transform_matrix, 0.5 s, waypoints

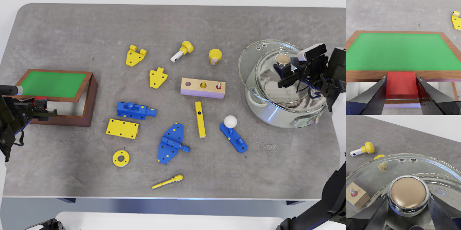R 485 -319 188, 73 42 -54, 49 -87 -2, 45. L 361 379 162, 76 -4 -65, -4 -100 2, 34. Camera 2 1 882, 41 0 -91, 1 -100 1
right matrix: 0.483 0.490 0.725 0.485 0.250 -0.871 0.422 -0.319 0.839 -0.023 -0.544 0.188; gripper: 0.045
left matrix: 0.654 -0.038 0.755 0.361 -0.010 -0.999 -0.041 0.379 0.756 0.019 -0.654 0.162; gripper: 0.034

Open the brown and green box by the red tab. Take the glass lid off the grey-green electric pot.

right matrix: 0.406 0.612 0.678 0.503 0.305 -0.791 0.531 -0.254 0.861 -0.009 -0.508 0.203; gripper: 0.000
left matrix: 0.653 -0.045 0.756 0.389 -0.029 -0.999 -0.034 0.378 0.757 0.000 -0.654 0.201; gripper: 0.030
